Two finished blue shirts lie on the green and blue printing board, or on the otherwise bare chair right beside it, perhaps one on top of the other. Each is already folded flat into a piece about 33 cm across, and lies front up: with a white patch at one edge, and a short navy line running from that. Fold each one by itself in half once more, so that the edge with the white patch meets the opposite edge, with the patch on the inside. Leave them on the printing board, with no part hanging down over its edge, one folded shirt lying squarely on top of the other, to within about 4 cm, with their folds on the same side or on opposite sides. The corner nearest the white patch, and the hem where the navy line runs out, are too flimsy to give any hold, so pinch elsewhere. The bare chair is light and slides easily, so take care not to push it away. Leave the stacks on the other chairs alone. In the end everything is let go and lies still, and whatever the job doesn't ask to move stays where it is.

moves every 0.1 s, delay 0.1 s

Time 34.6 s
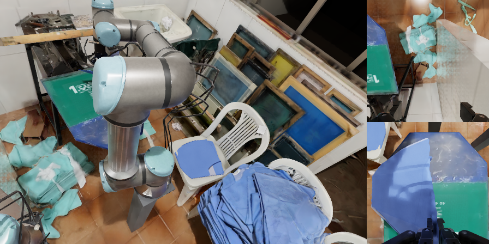C549 R448680446499600500423500436009 L382629363472589537418499443087

R438533447
R441529449
R448521455
R455515461
R466510470
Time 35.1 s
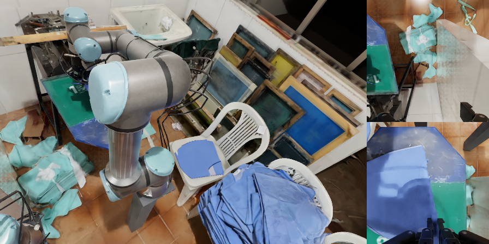C549 R430688431499600500423500436009 L382629363472589537418499443087

R475507478
R484504486
R490502491
R494501495
R497501498
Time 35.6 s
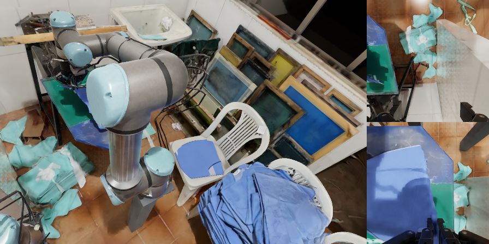C549 R425690426500600500423500436009 L382629363472589537418499443087

R498501499
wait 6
R500504499
R499509499
R497522497
R495534494
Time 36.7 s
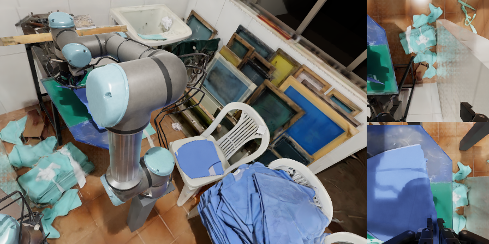C549 R424691425499600500423500436009 L382629363472589537418499443087

R493545493
R492552491
R491556491
R491558490
R490558490
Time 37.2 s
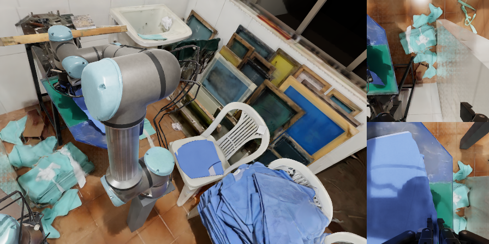C549 R421706423499600500423500436009 L382629363472589537418499443087

R490559490
R491557490
R491555491
R493548492
R494542493
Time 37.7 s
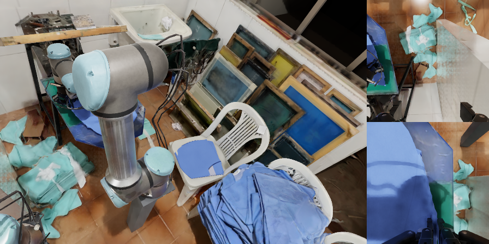C549 R418721421499600500423500436009 L382629363472589537418499443087

R496532494
R497524495
R498515496
R499509497
R500505498
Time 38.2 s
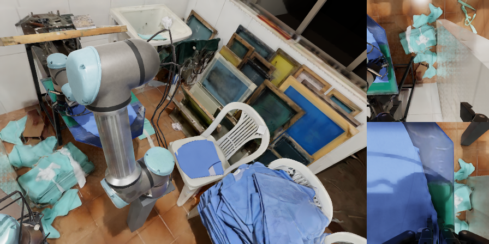C549 R417730420499600500423500436009 L382629363472589537418499443087

R501503499
R501502499
hold
hold
hold
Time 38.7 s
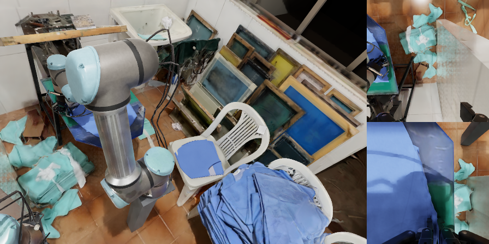C549 R417731419500600500423500436009 L382629363472589537418499443087

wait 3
R501492501
R501484501
R507464506
R512446512
R519431518
R525422523
R525422522
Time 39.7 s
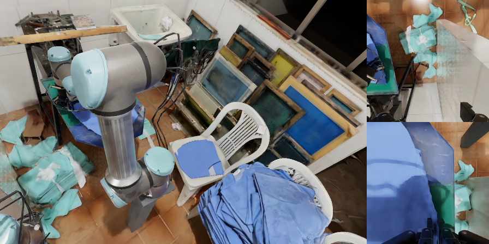C549 R420718422500600499423500436009 L382629363472589537418499443087

R524426521
R518434515
R513440511
R508452507
R504463504
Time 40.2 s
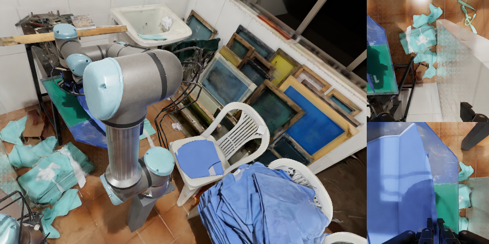C549 R426699427500600499423500436009 L382629363472589537418499443087

R502475503
R501484502
R500491502
R500495501
R500496501
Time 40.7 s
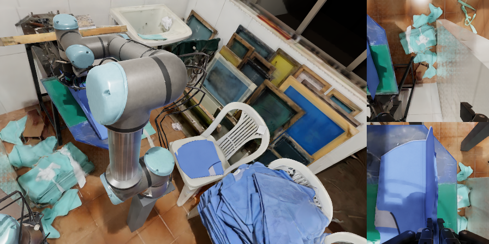C549 R427692427500600499423500436009 L382629363472589537418499443087

R500497501
hold
hold
hold
hold
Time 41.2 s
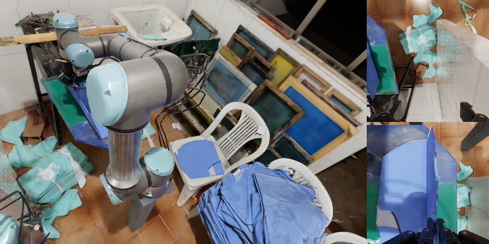C549 R427691427500600500423500436009 L382629363472589537418499443087

hold
R505504504
R511507509
R524512520
R536517529
R549521540
R558523548
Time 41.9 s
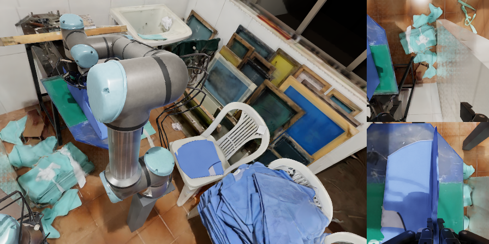C549 R432693432499600500423500436009 L382629363472589537418499443087

R563530551
R565536553
R562548549
R558557546
R548565537
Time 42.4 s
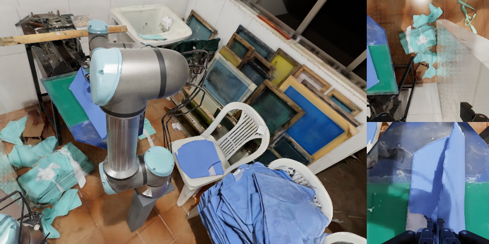C549 R451704449499600500423500436009 L382629363472589537418499443087

R539571530
R528567521
R520561514
R513548508
R508537505
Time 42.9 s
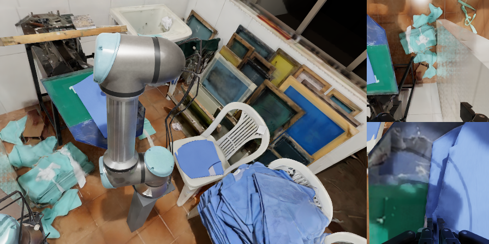C549 R461723456499600500423500436009 L382629363472589537418499443087

R505524502
R503515501
R502509500
R501505499
R500503499
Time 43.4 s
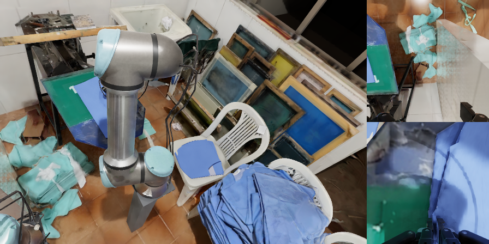C549 R462729457499600500423500436009 L382629363472589537418499443087

R500502499
hold
hold
hold
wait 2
R500499500500500500528
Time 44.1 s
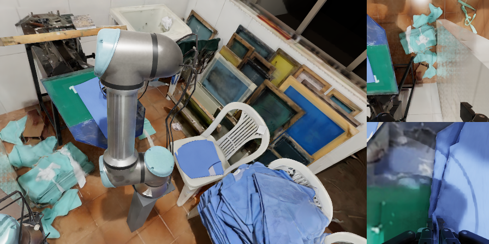C549 R462729457500600500423499436009 L382629363472589537418499443087

R500499500500500500528
R500499500500500500528
R500498500500500500528
R500495500500500500521
R500492500501500500507
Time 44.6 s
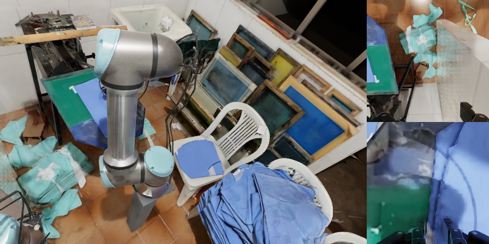C549 R462729457500600499423499436037 L382629363472589537418499443087

R502486501501501500500
R505481501
R515477502500505500500
R525474504500508500500
R541472506500513500500
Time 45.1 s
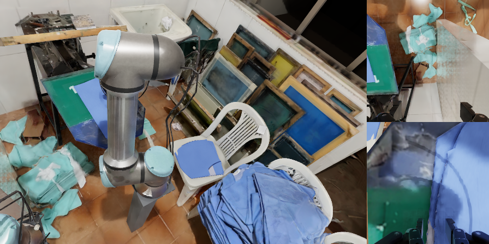C549 R464724457500600500422500438037 L382629363472589537418499443087

R553472507500517500500
R570476508500522500500
R583480508500526500500
R595486509500530500500
R603490510500533500500
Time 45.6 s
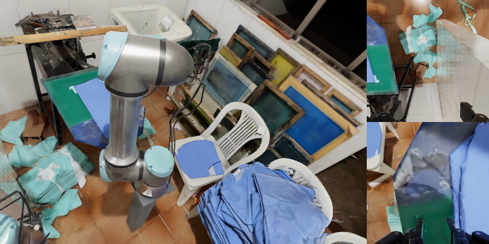C549 R483717459500600500410500456037 L382629363472589537418499443087

R608494510500534500500
R611496511500535500500
R611503511500535500500
R609508511500536500500
R605519512500535500500
